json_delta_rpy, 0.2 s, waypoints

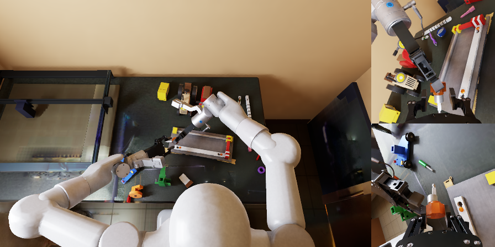R 451 94 117, -32 64 -70, 67 -37 -64, 30. L 427 128 125, 55 -77 -33, -74 -26 -62, 38. Camera 36 52 1191, 42 0 -91, 0 -100 0

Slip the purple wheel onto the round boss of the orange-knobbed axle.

{"right": {"position": {"x": -0.2, "y": -0.3, "z": -0.2}, "rotation": {"roll": 0.2, "pitch": -0.1, "yaw": 0.3}, "grip": 0.00}, "left": {"position": {"x": -26.1, "y": 15.5, "z": 4.4}, "rotation": {"roll": 0.1, "pitch": 5.5, "yaw": 2.8}, "grip": 0.68}}
